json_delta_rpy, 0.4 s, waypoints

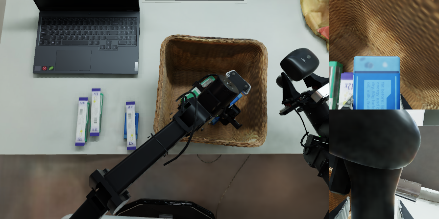R 496 -295 224, 81 57 17, 58 -82 0, 46. L 434 -142 120, 37 -47 -80, -72 -69 7, 43. Camera 214 24 914, 23 1 -97, 6 -100 0

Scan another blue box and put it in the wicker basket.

{"right": {"position": {"x": -0.1, "y": -0.9, "z": -0.2}, "rotation": {"roll": 0.3, "pitch": 0.1, "yaw": -0.3}, "grip": 0.01}, "left": {"position": {"x": -10.0, "y": 5.7, "z": -67.9}, "rotation": {"roll": 4.9, "pitch": 4.7, "yaw": -0.9}, "grip": 0.39}}
